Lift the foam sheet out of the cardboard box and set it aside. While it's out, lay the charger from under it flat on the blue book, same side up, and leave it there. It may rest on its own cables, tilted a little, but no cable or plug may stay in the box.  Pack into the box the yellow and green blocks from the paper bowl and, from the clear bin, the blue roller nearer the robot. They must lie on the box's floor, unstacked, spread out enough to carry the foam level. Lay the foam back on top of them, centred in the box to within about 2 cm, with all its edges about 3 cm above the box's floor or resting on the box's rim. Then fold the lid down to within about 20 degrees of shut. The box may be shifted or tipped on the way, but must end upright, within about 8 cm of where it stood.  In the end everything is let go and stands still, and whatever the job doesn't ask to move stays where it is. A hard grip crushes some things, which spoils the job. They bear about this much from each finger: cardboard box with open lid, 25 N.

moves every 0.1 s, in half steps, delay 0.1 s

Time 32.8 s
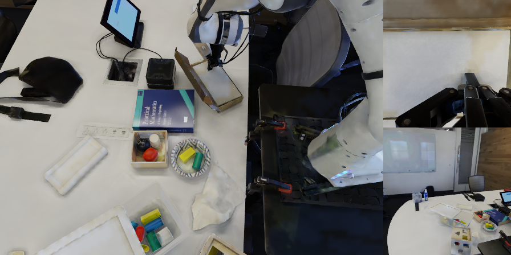C563 R523715434488599493457501590000e555562368

R500546511
R500552509
R504550506
R506542502
R505520504
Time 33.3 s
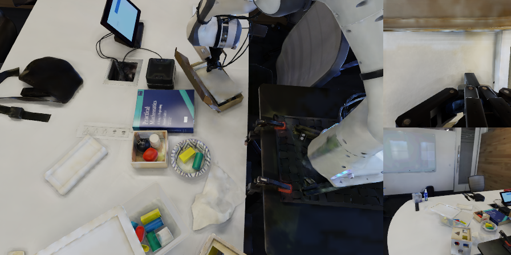C563 R522719435487599494457501590000e554565370

R506500502
R506496501
R506492501
R506486501
R509482500
R509478500
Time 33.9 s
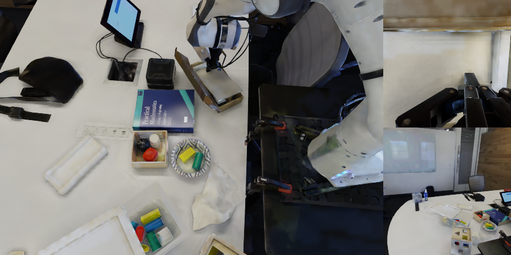C563 R521719435487599494457500590000e554566370

R510476498
R514466493
R518456488499494497500
R522460485499494497500
R521468483497494497500
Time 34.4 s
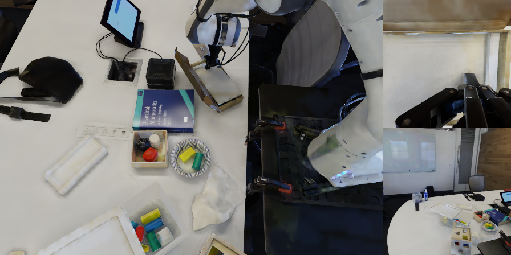C563 R520716437486599495458498591000e555564369

R521478481497494497500
R521486481498494495500
R521490481498494495500
R521492483498492495500
R515490485497494497500
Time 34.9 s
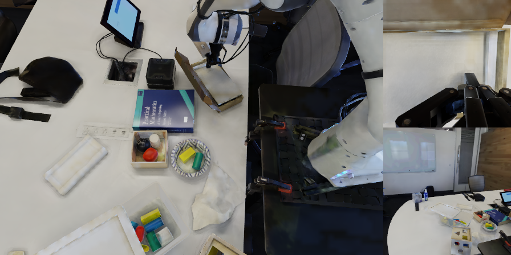C563 R522713436487599495457499590000e555561368

R510492491497494497500
R506494496
R503496499
hold
hold
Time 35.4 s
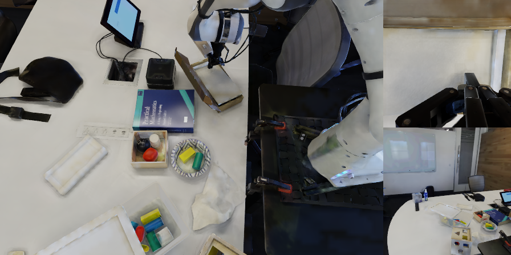C563 R523712434488599494455500589000e555560367

R499504502
R499504502
R498504504
R498504504
R498504504
R498504504
R498504504
R517470507
R534436508
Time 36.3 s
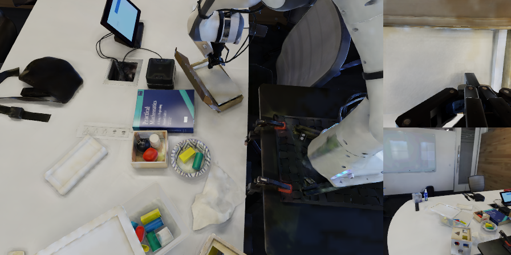C563 R523712434488599493454501589000e556559367

R563412490484528502514
R583396464468552504507
R591420431448584504515
R590448408437606505506
R582478396428620506519
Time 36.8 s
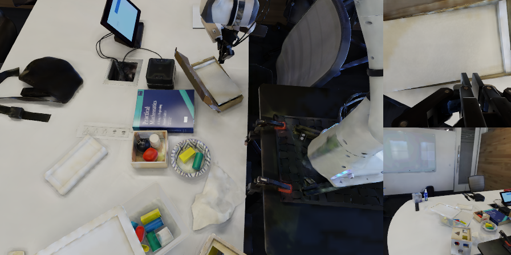C563 R536700431486597480478516596013e561551367

R577496394426624505510
R572502400427624503518
R567502407428624501510
R556500422434612502518
R547500433441602500510
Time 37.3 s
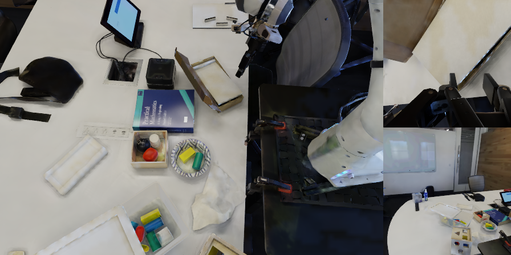C563 R554700410457579456549561562039e573548374

R528514451454580500508
R512528462465562500500
R491546476480540500500
R476558485489524500500
R472548494496514498500
